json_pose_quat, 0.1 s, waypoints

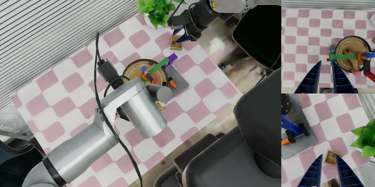R 463 -203 123, 20 40 -89, 93 -37 4, 29. L 363 142 309, 43 0 -90, 4 -100 2, 24. Camera 153 208 1120, 20 -15 -97, -59 -81 0
{"right": {"position": [0.463, -0.203, 0.123], "rotation": [0.113, -0.804, -0.548, -0.203], "gripper": 0.029}, "left": {"position": [0.363, 0.142, 0.309], "rotation": [0.006, 0.975, 0.022, 0.221], "gripper": 0.024}}

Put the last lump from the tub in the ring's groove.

{"right": {"position": [0.463, -0.237, 0.072], "rotation": [0.109, -0.866, -0.434, -0.226]}, "left": {"position": [0.363, 0.141, 0.309], "rotation": [0.007, 0.975, 0.021, 0.221]}}
